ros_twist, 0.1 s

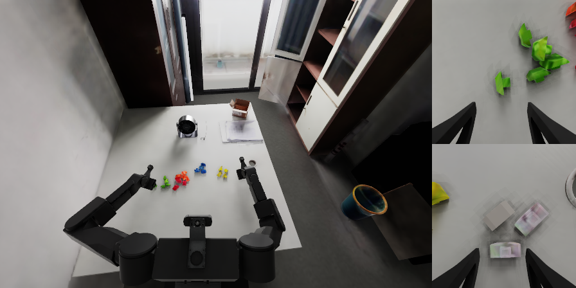R 548 -249 40, 42 11 -90, 26 -96 1, 50. L 457 351 75, 33 -11 -94, -32 -95 0, 56. Camera -98 -53 1158, 63 -1 -77, -1 -100 1

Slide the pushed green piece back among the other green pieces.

right_twist: {linear: {x: -0.015, y: 0.005, z: 0.035}, angular: {x: -0.05, y: -0.01, z: 0.03}}
right_gripper: {position: 0.051}
left_twist: {linear: {x: 0.000, y: 0.000, z: 0.000}, angular: {x: 0.00, y: 0.00, z: 0.00}}
left_gripper: {position: 0.058}
